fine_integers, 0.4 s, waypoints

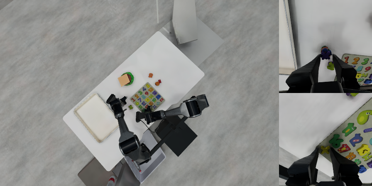R 190 76 19, -1 -1 -100, 72 -69 0, 32. L 395 183 49, -1 0 -100, 22 -98 0, 36. Camera 290 79 943, 9 -8 -99, -66 -75 0
18989,7556,1895,28835,12291,-189,3162,39531,18256,4928,-31218,-3483,176,3555

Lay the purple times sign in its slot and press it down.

19073,7701,2153,28857,12309,-141,3292,39643,18283,4704,-31257,-3356,120,2209
